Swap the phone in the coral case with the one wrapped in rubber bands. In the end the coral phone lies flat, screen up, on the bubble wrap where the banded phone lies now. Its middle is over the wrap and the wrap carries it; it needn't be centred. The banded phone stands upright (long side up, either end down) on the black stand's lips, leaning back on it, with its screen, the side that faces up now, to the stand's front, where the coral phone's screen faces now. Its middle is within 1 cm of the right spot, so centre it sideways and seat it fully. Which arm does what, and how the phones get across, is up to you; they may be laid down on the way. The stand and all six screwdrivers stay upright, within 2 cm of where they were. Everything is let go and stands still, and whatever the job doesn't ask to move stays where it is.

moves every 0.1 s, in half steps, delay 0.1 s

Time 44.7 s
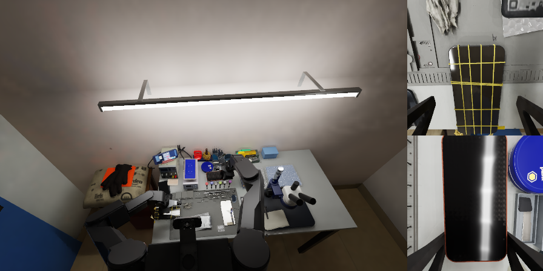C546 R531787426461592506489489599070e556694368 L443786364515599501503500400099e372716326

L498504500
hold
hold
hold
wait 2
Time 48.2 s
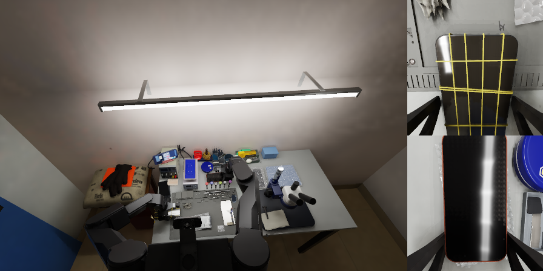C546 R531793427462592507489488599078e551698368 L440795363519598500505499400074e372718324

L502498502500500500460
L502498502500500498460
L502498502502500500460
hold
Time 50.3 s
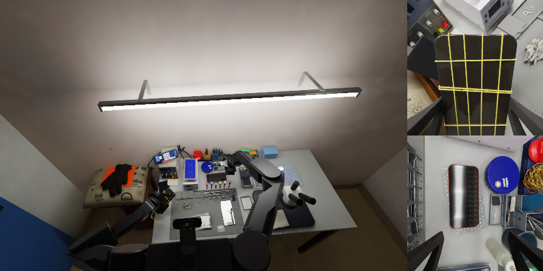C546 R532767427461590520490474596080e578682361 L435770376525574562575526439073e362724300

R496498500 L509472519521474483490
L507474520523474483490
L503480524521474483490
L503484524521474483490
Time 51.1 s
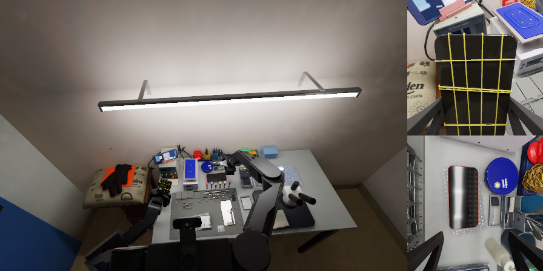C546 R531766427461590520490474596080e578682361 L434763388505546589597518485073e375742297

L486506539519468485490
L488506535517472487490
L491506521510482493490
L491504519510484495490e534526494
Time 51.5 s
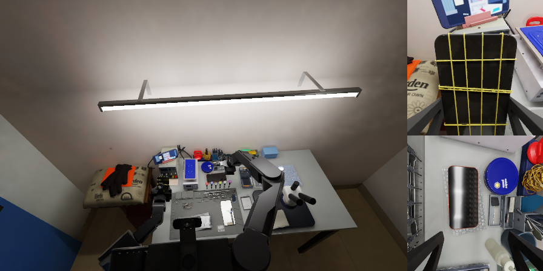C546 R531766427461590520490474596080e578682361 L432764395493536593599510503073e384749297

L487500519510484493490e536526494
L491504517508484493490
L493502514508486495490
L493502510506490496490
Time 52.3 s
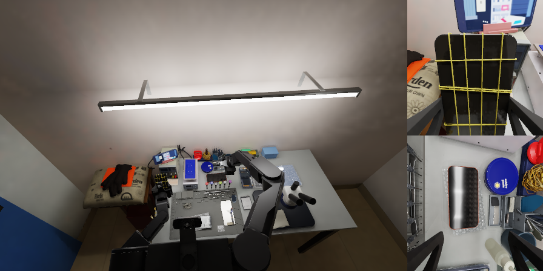C546 R531766427461590520490474596080e578682361 L430765401479526594598501522073e395756298

L496498504
L496496502
L496494502
L496494502
L496494502
L498494502
L498496502
L500496502
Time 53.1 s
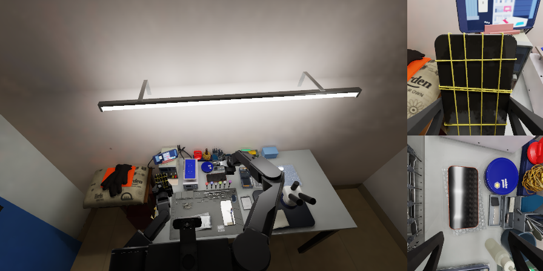C546 R531766427461590520490474596080e578682361 L429765401478526594597500523073e396757298

L500496502
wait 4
L498510504
L497520510
L494530508
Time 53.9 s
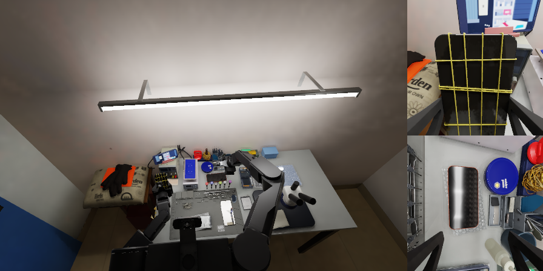C546 R531766427461590520490474596080e578682361 L429765401477525594597500523073e396757298

L498530506
L504520502
L506520496
L506520492
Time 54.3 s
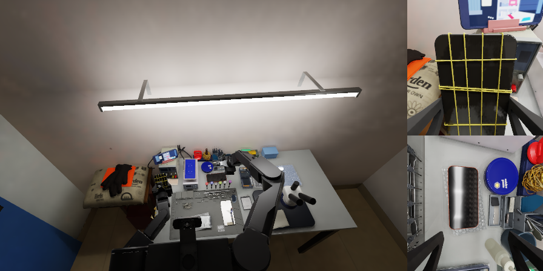C546 R531766427461590520490474596080e578682361 L428768403477525594597501524073e397757298

L506520492
L507522490494500498490
L507524490494500498490
L507526490492500498490
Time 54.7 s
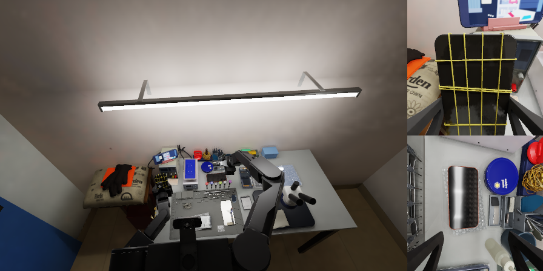C546 R531766427461590520490474596080e578682361 L428769403477525594597501524073e397757298

L506526492488500497490
L506520494490500497490
L508512495
L508508497
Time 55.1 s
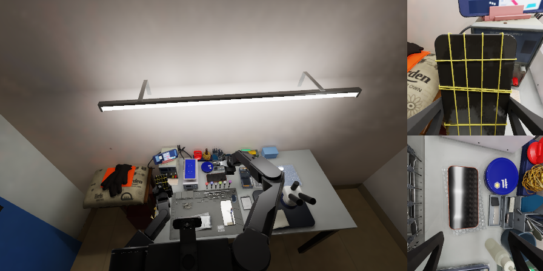C546 R531766427461590520490474596080e578682361 L428772402477530593597501524073e397757298

L508508497
L508508497
L508508497
L506508496
L504506496
L502506498
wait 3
L500502498500500500527
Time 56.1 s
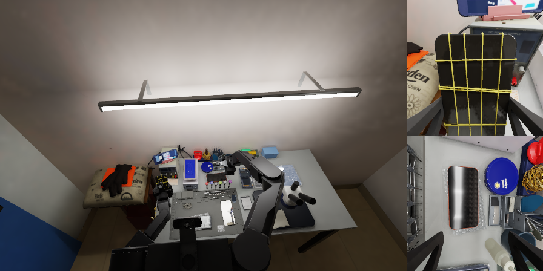C546 R531766427461590520490474596080e578682361 L428772402477530593597501524073e398758298

L500502500500502500527
L500504498500500500525
L496502498500500500506
hold
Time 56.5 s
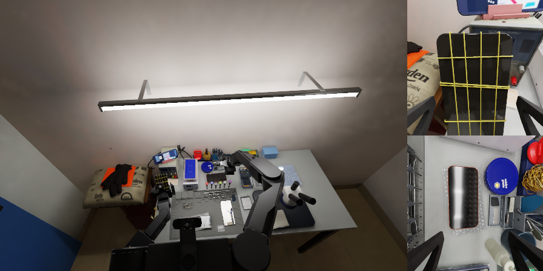C546 R531766427461590520490474596080e578682361 L428772402477530593597501524099e398758298

hold
hold
L503492480
L508486462
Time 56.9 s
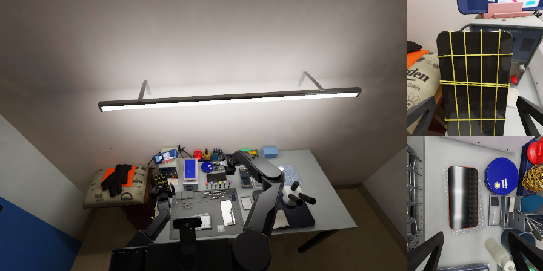C546 R531766427461590520490474596080e578682361 L428773402477531592597500524099e398758297

L517476451
L517470453
L512468463
L512472469
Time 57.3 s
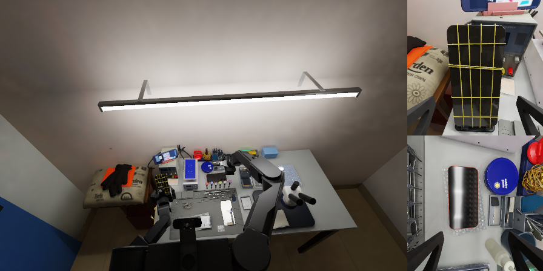C546 R531766427461590520490474596080e578682361 L430771393477532592597500525099e397759293

L509478479
L509482481
L505484484
L505484482
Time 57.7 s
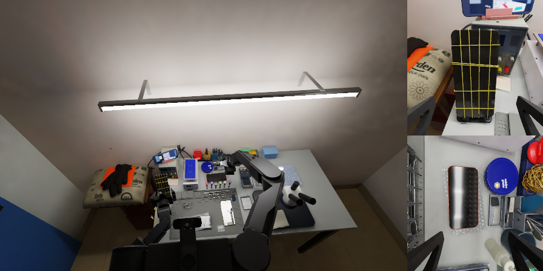C546 R531766427461590520490474596080e578682361 L432768389477531592597500524099e396759291

L505484484
L505484484
L505486484
L503488486
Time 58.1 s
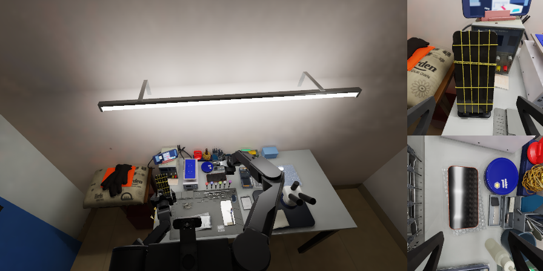C546 R531766427461590520490474596080e578682361 L433767387477531592597500524099e396759289

L502490492
L502490496
L502492498
L500490498
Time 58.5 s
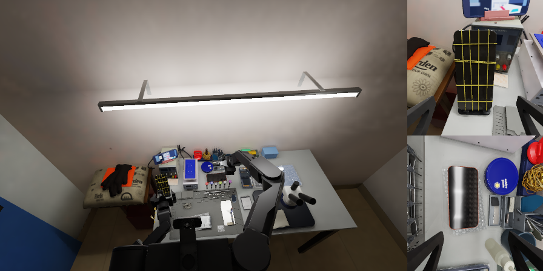C546 R531766427461590520490474596080e578682361 L433766386477531592597500524099e396759289

L500492498
L500492498
L500494498
L500496500
hold
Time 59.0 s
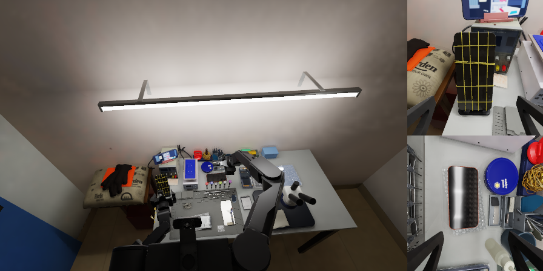C546 R531766427461590520490474596080e578682361 L433766385478531592597500524099e395759289

hold
hold
hold
hold
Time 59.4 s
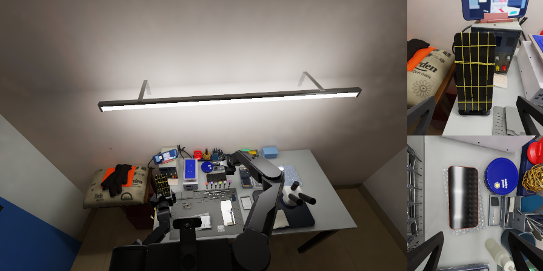C546 R531766427461590520490474596080e578682361 L433766385478531592597500524099e395758289

hold
hold
hold
hold
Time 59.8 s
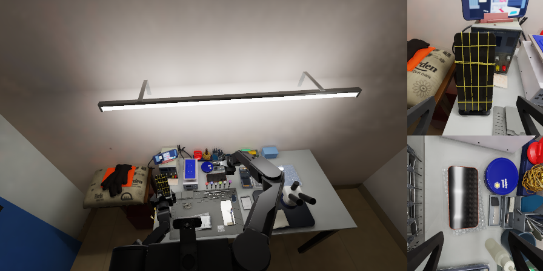C546 R531766427461590520490474596080e578682361 L433766385478531592597500524099e395758289

hold
hold
hold
hold
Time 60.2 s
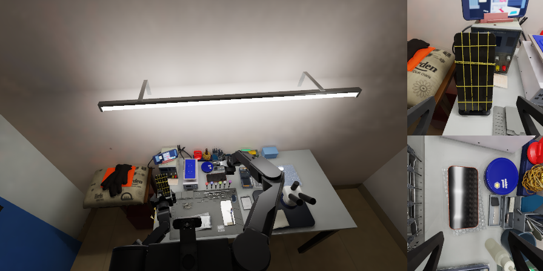C546 R531766427461590520490474596080e578682361 L433766385478531592597500524099e395758289

done
